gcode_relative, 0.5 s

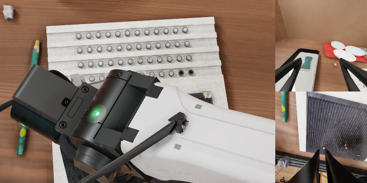R 126 -5 56, -1 1 -100, 29 -96 -1, 15. L 243 265 178, 100 5 -9, 6 -99 11, 95. Camera 4 8 730, 33 -7 -94, 1 -100 7

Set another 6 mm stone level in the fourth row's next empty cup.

T1 G91 G1 X0.0 Y-0.9 Z-9.7 A-0.4 B0.2 C-0.1 S14.6
